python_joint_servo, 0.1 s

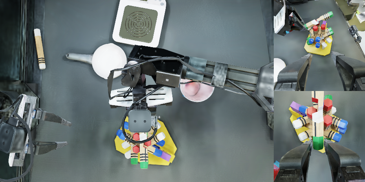R joints -14 32 -23 38 92 -108, -22 19 157, -63 -2 -78, -4 100 1, 19. L joints -12 -53 53 4 31 -5, -53 199 257, -16 -83 -53, -98 19 0, 35. Camera 7 -5 863, 7 6 -100, 0 -100 -6
right.servo_j([-0.241, 0.550, -0.400, 0.668, 1.603, -1.878])
right.gripper.move(0.019)
left.servo_j([-0.215, -0.926, 0.933, 0.071, 0.547, -0.087])
left.gripper.move(0.035)

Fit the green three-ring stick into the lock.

right.servo_j([-0.242, 0.555, -0.391, 0.669, 1.593, -1.887])
right.gripper.move(0.000)
left.gripper.move(0.036)
